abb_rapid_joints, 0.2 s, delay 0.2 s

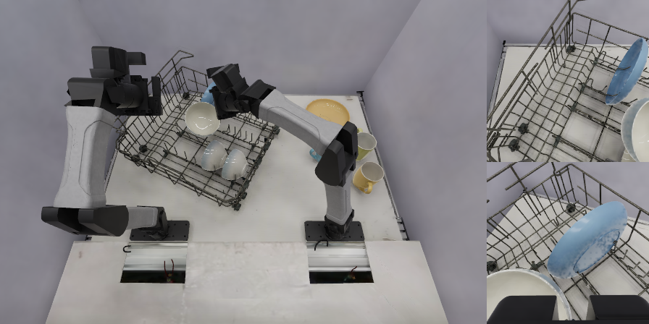R joints 51 113 113 -41 9 23, 340 96 235, 59 47 -66, 47 -86 -19, 2. L joints -3 72 95 -70 -2 -2, 277 296 321, 69 0 -73, 0 -100 0, 74. Camera -191 10 855, 49 0 -87, 0 -100 0
T_ROB_R: MoveAbsJ [51.0,113.0,112.7,-41.2,9.5,23.4], vmax, fine, tool0;
T_ROB_R: g_MoveTo 2.3;
T_ROB_L: MoveAbsJ [-2.6,72.3,95.1,-69.5,-1.9,-2.0], vmax, fine, tool0;
T_ROB_L: g_MoveTo 74.0;

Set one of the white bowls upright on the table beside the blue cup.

T_ROB_R: MoveAbsJ [44.7,103.3,110.6,-47.1,3.8,16.4], vmax, fine, tool0;
T_ROB_R: g_MoveTo 0.0;
T_ROB_L: MoveAbsJ [-5.0,74.2,94.7,-70.3,-0.9,-2.5], vmax, fine, tool0;
T_ROB_L: g_MoveTo 73.5;
